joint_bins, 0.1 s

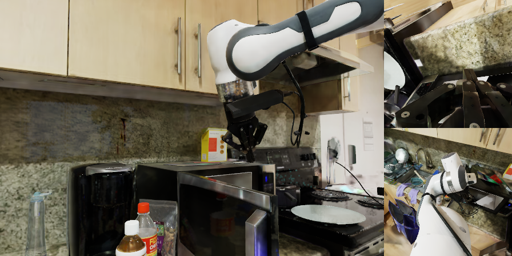R joints -36 -10 28 -109 -19 99 46, 499 -141 342, -8 -40 -91, 74 59 -32, 0. Camera 316 530 390, 47 -88 5, -88 -47 -1

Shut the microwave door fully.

133 135 134 136 128 123 140 0
